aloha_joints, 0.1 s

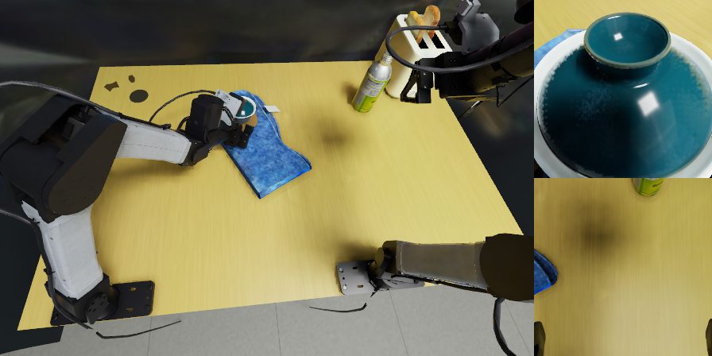R joints -14 78 99 -84 -7 -12, 278 -356 306, 46 1 -89, 1 -100 0, 98. L joints -34 121 63 26 -2 1, 451 9 44, 72 -45 -53, -55 -84 -3, 98. Camera -33 -9 617, 45 -9 -89, -9 -99 5
[-0.599, 2.109, 1.101, 0.446, -0.030, 0.018, 0.99, -0.239, 1.365, 1.727, -1.469, -0.117, -0.214, 1.00]

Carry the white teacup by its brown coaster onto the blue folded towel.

[-0.599, 2.031, 1.063, 0.463, -0.031, 0.019, 1.00, -0.239, 1.365, 1.727, -1.469, -0.117, -0.214, 1.00]
